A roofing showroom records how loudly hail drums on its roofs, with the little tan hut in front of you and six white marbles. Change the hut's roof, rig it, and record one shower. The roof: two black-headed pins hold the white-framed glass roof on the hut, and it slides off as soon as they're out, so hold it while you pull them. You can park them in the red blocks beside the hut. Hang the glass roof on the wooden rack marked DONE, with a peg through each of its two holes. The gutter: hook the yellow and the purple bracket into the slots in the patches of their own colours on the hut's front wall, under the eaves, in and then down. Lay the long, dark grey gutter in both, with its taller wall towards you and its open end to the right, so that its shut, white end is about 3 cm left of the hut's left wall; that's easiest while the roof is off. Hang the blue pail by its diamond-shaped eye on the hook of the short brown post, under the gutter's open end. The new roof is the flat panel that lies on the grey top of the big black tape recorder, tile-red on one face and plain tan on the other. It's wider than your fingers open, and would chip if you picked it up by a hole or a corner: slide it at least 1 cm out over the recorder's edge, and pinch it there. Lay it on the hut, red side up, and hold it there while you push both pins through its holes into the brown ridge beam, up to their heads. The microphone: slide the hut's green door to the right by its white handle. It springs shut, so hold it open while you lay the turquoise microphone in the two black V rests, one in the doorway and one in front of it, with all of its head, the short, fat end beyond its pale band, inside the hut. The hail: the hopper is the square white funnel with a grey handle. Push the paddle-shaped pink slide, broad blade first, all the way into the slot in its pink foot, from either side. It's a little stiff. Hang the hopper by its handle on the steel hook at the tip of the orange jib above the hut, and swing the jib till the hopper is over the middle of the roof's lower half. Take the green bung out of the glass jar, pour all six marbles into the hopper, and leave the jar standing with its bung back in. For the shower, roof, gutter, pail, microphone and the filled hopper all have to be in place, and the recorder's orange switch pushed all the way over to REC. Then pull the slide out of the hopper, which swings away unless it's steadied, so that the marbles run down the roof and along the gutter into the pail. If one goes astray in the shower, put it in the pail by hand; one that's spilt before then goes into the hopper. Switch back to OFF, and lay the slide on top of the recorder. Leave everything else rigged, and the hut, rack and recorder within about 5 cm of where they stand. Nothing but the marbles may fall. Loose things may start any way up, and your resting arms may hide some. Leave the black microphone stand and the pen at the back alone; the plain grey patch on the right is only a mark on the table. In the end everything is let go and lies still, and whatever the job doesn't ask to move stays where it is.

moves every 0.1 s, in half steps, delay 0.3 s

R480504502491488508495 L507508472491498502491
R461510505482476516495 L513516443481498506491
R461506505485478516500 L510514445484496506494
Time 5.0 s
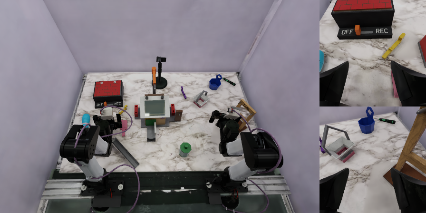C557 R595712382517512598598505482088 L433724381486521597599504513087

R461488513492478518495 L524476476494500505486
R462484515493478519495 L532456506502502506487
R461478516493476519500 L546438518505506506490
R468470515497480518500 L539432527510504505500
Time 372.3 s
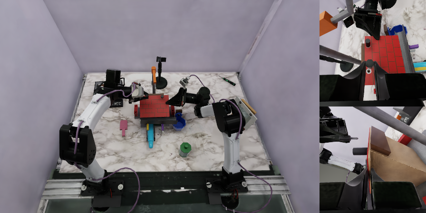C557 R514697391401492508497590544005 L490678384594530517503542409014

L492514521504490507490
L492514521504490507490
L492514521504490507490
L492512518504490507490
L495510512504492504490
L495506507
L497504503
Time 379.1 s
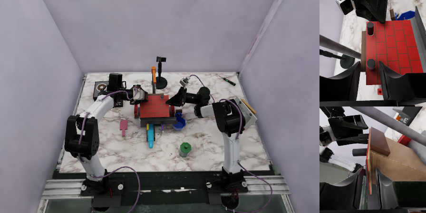C557 R514697391401492509497590543025 L489691393593530521505546411037

R576474486487496474500 L454420466499498499500
R568446472493496468500 L447404467500496497500
R552446478504506465500 L453420453495482497500
R539466490509516465500 L461442441485470498500
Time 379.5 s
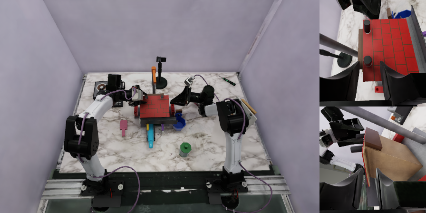C557 R523699395401497513502593538026 L486691391593532520504543410041

R531504499504524465500 L494466420478464496500
R531532502498530467500 L519478419476458494500
R528536499496526471500 L532482437479460494500
R530524498499526474500 L546486443482462495500
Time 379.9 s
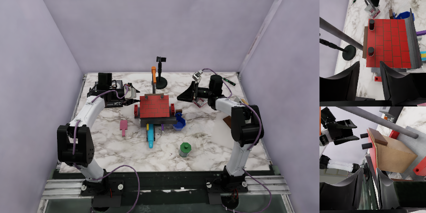C557 R530690394403512520519590538026 L479683386591531527512542410041

R530512500502524475500 L544488453483462493500
R525502502504522478500 L538494456485464495500
R524498503507522478500 L543496454485464495500
R523498501507522478500 L545492457486464493500
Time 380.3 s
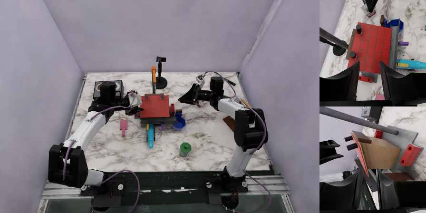C557 R534696394410528533538587530026 L485684373587534535524533409041

R517500498506520479500 L541494461489466494500
R517498501507520478505 L542496460489464494500
R517498501507520478505 L543494464491464492500
R511496498506518479500 L542492466491466492500
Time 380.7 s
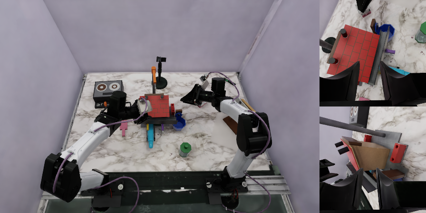C557 R538697396419538545552582524026 L495687364584537541533526409041

R511496498506518479500 L543498470489466491500
R511496498506518479500 L543502473489464491500
R513496499506518479500 L546508470491466492500
R514496501507520478500 L553504469489466491500
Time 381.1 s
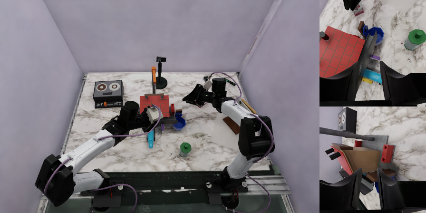C557 R542699397431547555564575517030 L504690355580540544540520410041

R514496501507520478500 L556500472489466488500
R514494501507520478500 L554494476489466488500
R513492502506520479500 L558486475492466485500
R515490505507522481500 L564478478493466483500
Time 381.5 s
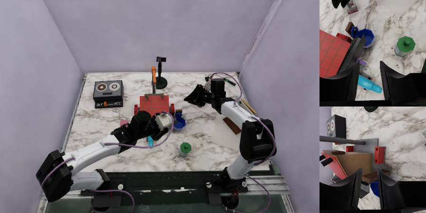C557 R545700397443554562574567509030 L514694347577542548547515413041

R514488507507522481500 L568468480494468478500
R512480508508522482500 L562476483494470481500
R512472511510522484500 L554490482493470483500
R510466515511522485500 L550508478491472487500
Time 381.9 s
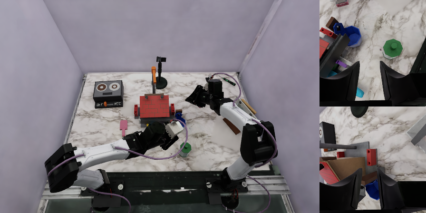C557 R548701398457560568582558501030 L523700338573547550553509415041

R506460516512518489500 L539502484492476488500
R507456520513522488505 L538502488495480491500
R510450526515528484505 L537502491496484490500
R512458529514534480500 L533488498501488489500
